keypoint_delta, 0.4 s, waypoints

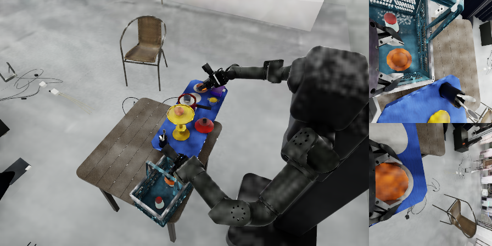R 112 1047 1269, -60 68 43, 59 0 81, 81. L -70 1041 574, -39 87 32, 63 0 78, 67. Camera 1192, 0 75 66, 100 0 0

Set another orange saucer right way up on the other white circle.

R497499499523498533474498467 L493559506497499496503499503
